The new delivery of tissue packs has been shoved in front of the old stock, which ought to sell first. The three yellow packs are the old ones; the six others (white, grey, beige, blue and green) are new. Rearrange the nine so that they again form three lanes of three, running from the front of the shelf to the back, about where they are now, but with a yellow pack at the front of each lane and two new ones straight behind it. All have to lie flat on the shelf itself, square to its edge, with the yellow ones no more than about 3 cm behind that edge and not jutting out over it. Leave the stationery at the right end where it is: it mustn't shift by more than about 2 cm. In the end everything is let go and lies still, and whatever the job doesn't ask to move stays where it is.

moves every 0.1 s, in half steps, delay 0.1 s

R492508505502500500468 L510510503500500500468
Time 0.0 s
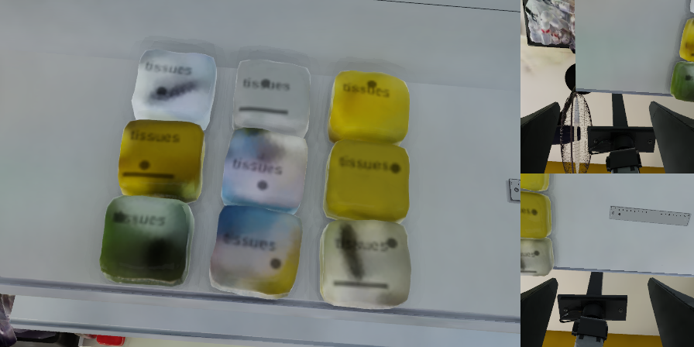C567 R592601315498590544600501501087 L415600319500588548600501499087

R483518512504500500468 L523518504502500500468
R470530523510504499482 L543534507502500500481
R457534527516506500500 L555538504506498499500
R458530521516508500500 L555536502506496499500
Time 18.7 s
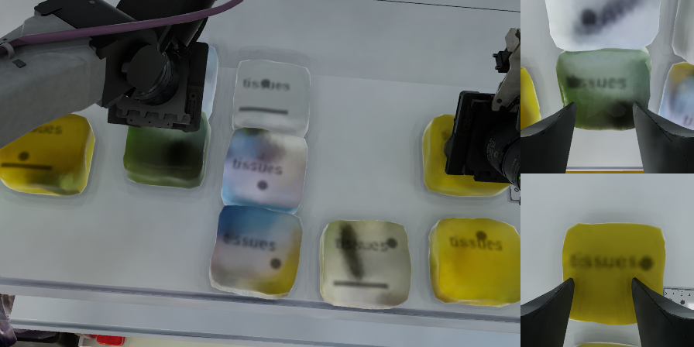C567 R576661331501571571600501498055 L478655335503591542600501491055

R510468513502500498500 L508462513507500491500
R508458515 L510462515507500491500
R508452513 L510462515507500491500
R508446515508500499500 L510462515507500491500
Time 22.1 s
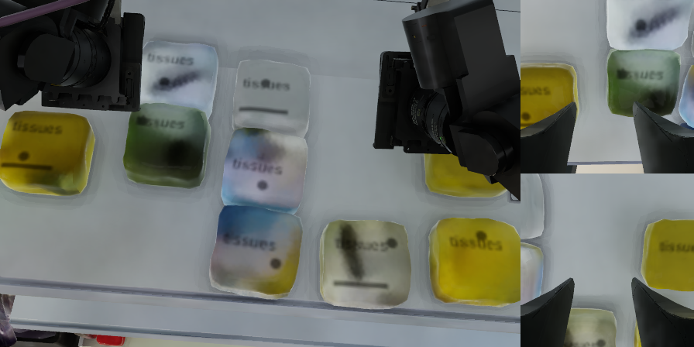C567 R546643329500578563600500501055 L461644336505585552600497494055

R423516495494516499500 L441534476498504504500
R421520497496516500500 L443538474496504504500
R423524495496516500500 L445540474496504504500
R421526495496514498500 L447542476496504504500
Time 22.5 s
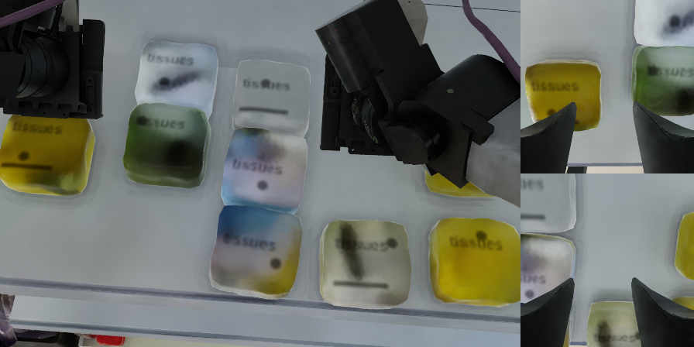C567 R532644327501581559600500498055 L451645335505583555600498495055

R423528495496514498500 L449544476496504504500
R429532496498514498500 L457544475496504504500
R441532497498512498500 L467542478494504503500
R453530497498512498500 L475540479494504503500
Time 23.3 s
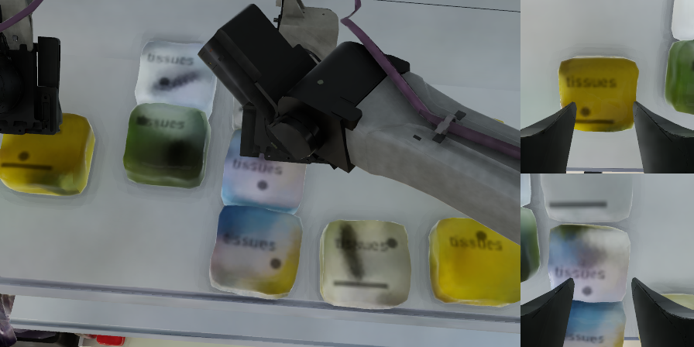C567 R514649326503584554600501494055 L440648333503582557600500495055

R484524498502506496500 L492534483494502501500
R483524496501506494500 L492534483492502501500
R484524498499506494500 L494534483492502501500
R484524498499506494500 L494534483492502501500
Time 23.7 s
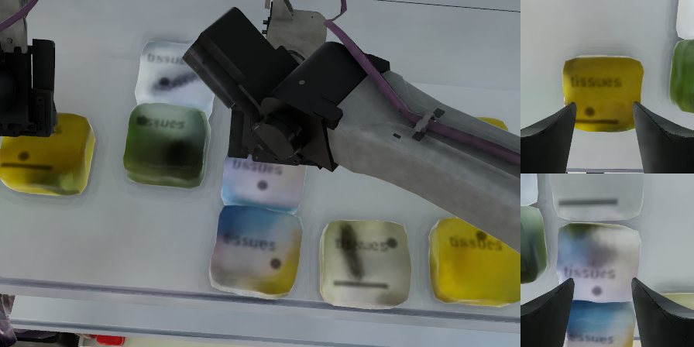C567 R511650325503584554600501493055 L439648333503582558600500494055

R490522499501504494500 L496534482492502501500
R496520496501504494500 L498530484494502501500
R498518498501504494500 L498530486494502501500
R500518500501504494500 L498530484492502501500
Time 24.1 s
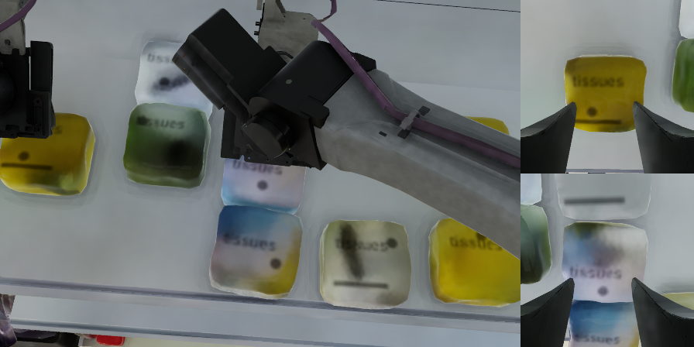C567 R510651325503585553600501492055 L438649333503581558600500494055

R500518498501504494500 L498530484492500501500
R500520498501504494500 L500526486494500501500
R502516498501504494500 L501518492
R502510500 L502510496
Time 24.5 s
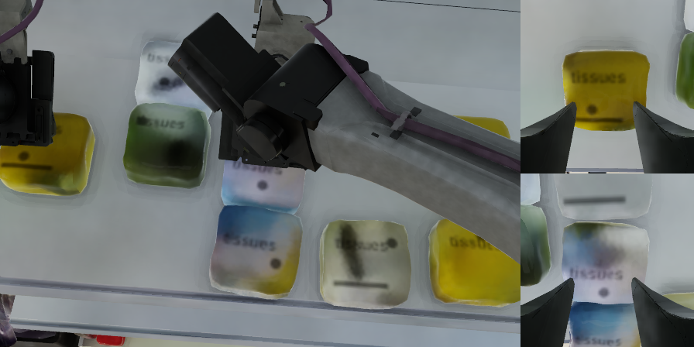C567 R509652325505584553600500491055 L438652330503583556600500494055

R504504502 L502504500
hold
hold
hold
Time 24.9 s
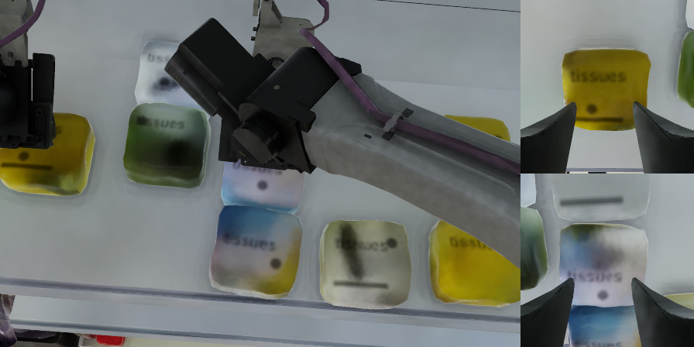C567 R510653325507584554600499490055 L438652330503583556600500494055

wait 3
R498520496 L502522500
R496540496 L502542500498502498500
R499562490 L498562486
R512578481 L499568476
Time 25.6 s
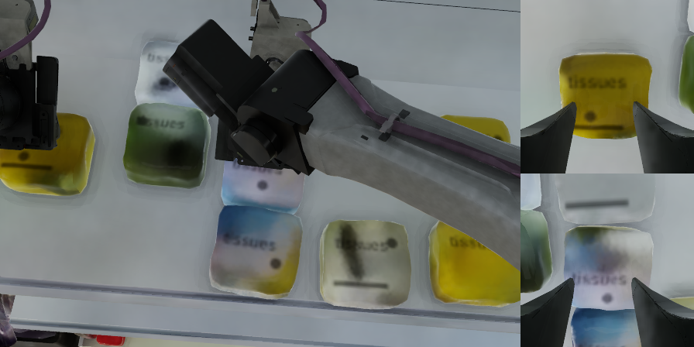C567 R508655326505583555600501490055 L438657331504582557600500493055

R519574474496500496500 L496558468
R521562473 L496548460
R528546477 L494544446488502501500
R536540478491500495500 L493544436482502502500
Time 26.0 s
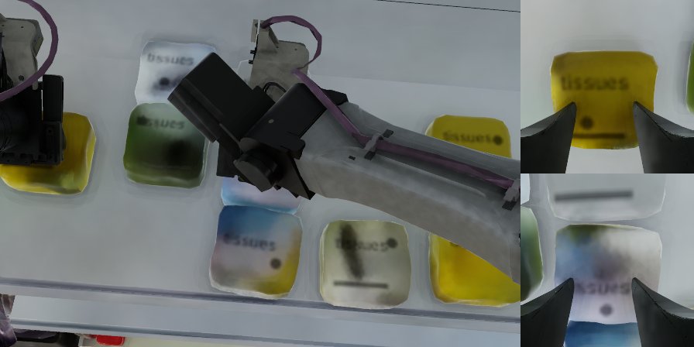C567 R509661325504582558600502491055 L438661330505579561600499493055

R558540481489498495500 L492542412476502503500
R576538481487494493500 L489542388470502503500
R576540479485494490500 L491542398472500503500
R590544478485488488500 L490546396470500503500
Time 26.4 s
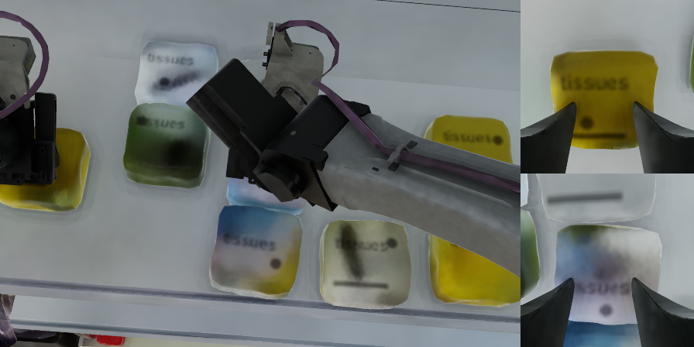C567 R514661325502581559599505490055 L437660322505580560600499493055

R598546475485484488500 L491548384466500504500
R606544472485482488500 L491546382466500504500
R612546473482484486500 L494546392468500504500
R609548470482486486500 L495546400468498504500
